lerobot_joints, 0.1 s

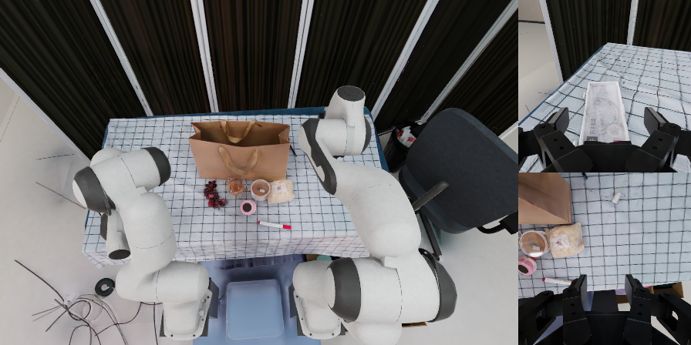R joints -1 -25 -1 -139 -1 114 -44, 413 -262 340, 1 -1 -100, -3 -100 1, 45. L joints -2 28 45 -155 -157 110 113, 388 575 76, 85 36 -38, 39 -92 1, 85. Camera -128 -19 1227, 48 -1 -88, 0 -100 0
{"right_j1.pos": -0.5, "right_j2.pos": -25.2, "right_j3.pos": -1.2, "right_j4.pos": -139.0, "right_j5.pos": -0.9, "right_j6.pos": 113.9, "right_j7.pos": -44.1, "right_grip.pos": 52, "left_j1.pos": -2.0, "left_j2.pos": 27.9, "left_j3.pos": 44.6, "left_j4.pos": -154.6, "left_j5.pos": -156.5, "left_j6.pos": 110.0, "left_j7.pos": 113.4, "left_grip.pos": 100}

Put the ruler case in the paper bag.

{"right_j1.pos": -0.5, "right_j2.pos": -25.2, "right_j3.pos": -1.2, "right_j4.pos": -139.0, "right_j5.pos": -0.9, "right_j6.pos": 113.9, "right_j7.pos": -44.0, "right_grip.pos": 53, "left_j1.pos": -1.5, "left_j2.pos": 29.7, "left_j3.pos": 43.9, "left_j4.pos": -153.8, "left_j5.pos": -157.4, "left_j6.pos": 109.3, "left_j7.pos": 113.2, "left_grip.pos": 100}
